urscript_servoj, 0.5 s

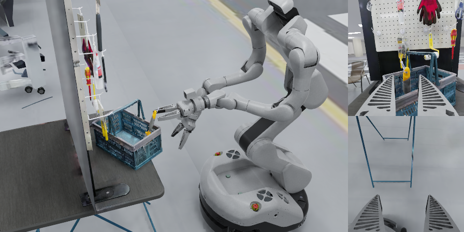R joints -67 1 1 -101 0 -54 0, 441 -229 -170, 51 1 -86, -2 -100 -2, 119. L joints 51 6 44 -99 -4 8 46, 621 -11 204, 100 3 -5, 2 -100 -5, 60. Base. Camera 1115 1548 1315, -29 -77 -56, -94 35 0
servoj([-1.1635, 0.0141, 0.0159, -1.7578, -0.0005, -0.9354, 0.0082]) # right
rq_move(2) # right
servoj([0.8881, 0.0974, 0.7689, -1.7267, -0.0625, 0.1476, 0.8016]) # left
rq_move(128) # left
set_base([0.000, 0.000, 0.0000])

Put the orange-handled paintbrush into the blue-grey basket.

servoj([0.9511, 0.0943, 0.7604, -1.8430, -0.0117, 0.2178, 0.7903]) # left
rq_move(110) # left
set_base([0.000, 0.000, -0.0002])
